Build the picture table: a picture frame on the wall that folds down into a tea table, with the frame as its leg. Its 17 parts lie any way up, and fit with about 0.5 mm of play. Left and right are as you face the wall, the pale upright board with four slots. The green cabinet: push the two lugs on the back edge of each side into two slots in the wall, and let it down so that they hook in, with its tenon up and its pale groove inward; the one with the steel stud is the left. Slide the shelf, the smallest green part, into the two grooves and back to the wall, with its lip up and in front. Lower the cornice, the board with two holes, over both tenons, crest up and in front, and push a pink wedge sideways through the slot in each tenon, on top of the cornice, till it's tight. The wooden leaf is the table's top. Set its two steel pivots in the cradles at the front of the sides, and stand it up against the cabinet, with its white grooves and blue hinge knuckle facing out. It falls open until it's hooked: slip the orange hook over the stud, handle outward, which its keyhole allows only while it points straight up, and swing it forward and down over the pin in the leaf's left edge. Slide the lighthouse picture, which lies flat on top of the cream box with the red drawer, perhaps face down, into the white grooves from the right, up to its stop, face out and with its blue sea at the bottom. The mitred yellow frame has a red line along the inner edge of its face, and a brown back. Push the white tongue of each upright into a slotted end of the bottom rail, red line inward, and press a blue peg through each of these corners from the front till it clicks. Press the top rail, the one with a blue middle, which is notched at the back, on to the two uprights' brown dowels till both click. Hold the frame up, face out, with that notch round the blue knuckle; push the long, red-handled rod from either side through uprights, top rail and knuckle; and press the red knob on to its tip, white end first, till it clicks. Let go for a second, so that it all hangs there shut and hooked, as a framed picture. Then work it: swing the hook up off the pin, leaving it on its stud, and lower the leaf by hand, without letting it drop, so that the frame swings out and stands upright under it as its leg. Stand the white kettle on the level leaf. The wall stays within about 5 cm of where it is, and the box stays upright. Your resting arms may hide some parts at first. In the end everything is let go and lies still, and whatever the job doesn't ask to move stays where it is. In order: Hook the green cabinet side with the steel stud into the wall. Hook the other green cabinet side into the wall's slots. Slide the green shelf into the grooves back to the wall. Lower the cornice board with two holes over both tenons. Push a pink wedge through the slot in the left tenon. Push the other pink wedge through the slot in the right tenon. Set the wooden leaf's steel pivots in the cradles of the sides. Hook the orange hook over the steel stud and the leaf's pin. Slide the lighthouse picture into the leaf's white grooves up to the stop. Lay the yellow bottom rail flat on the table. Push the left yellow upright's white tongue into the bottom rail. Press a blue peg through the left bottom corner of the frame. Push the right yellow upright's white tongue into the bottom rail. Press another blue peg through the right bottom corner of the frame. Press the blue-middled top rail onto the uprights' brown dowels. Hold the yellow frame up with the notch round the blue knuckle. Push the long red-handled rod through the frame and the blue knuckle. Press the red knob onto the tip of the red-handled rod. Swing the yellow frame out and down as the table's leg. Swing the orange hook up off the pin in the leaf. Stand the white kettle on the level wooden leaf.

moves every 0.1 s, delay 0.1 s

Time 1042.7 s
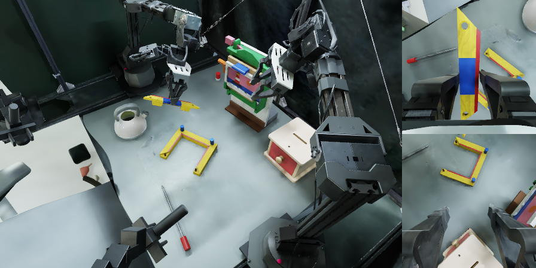C549 R536617391458590515514490599047 L476632396470590468520473406026

R539495483507509488500
R540496482506509487500
R538496482506508487500
R537496480506508487500
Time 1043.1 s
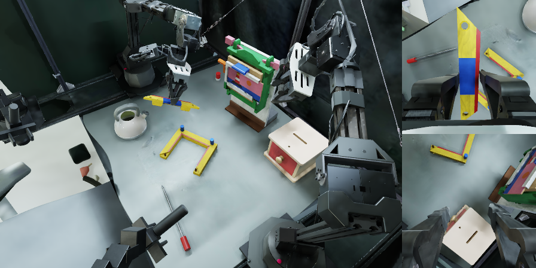C549 R548613384473592527521478595047 L476632396470590468520473406026

R538497478505509487500
R536498479505509487500
R536498478504509487500
R535499477504509487500
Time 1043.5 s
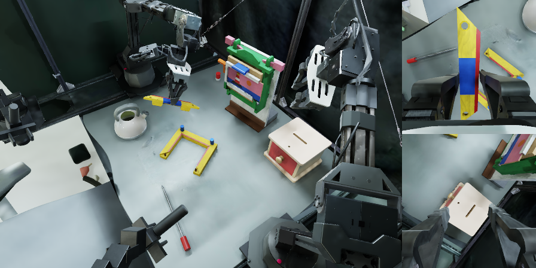C549 R559610376489592537526467591047 L476632396470590468520473406026

R533500477503509488500
R523502486501506491500
R519503488500505492500
R518503489500505493500
